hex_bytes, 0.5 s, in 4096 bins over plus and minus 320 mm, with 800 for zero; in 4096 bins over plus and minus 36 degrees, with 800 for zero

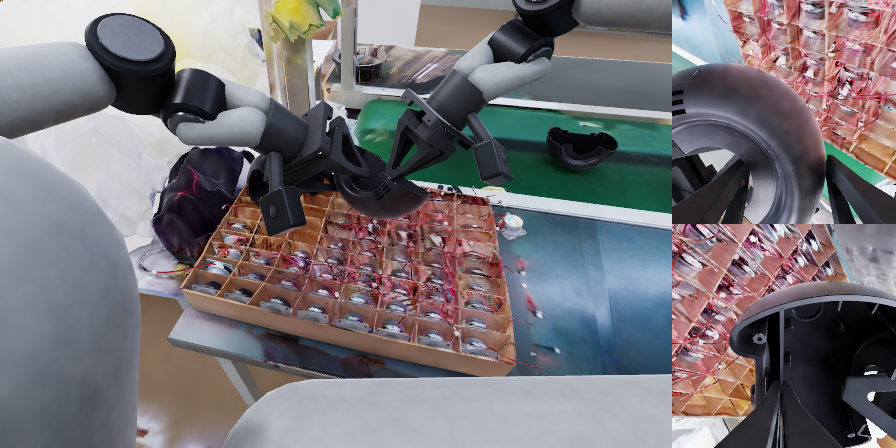R 74 271 357, -59 79 -16, -67 -59 -45, 2. L 11 267 343, 70 69 19, -71 65 27, 47. Base. Camera 459, -1 72 70, 100 1 0

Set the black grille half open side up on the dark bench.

7FA7FD7FB8107F97ECFFF7F97FF7FF8027F38042E1800800800
